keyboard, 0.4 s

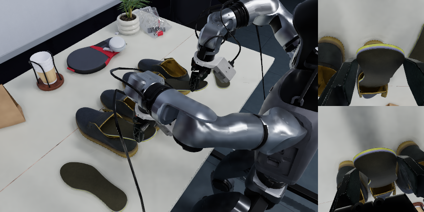R 119 501 575, -10 99 3, -55 -2 -83, 55. L -37 528 407, -12 99 2, -51 -4 -86, 55. Camera 662, 0 72 69, 100 0 0

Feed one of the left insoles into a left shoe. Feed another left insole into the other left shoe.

R> a35 f26 w27 i2 q1 j2 x41 L> a23 f16 w17 i1 e1 j2 x41
